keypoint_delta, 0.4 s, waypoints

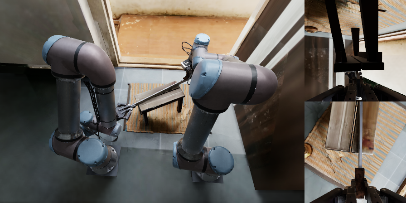R 254 902 674, -3 100 -2, -51 0 86, 18. L -108 932 467, 85 1 53, -53 0 85, 7. Camera 1153, 1 88 47, 100 -1 0

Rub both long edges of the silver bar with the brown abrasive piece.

R407497446468498503486498472 L500501500506499494498499506
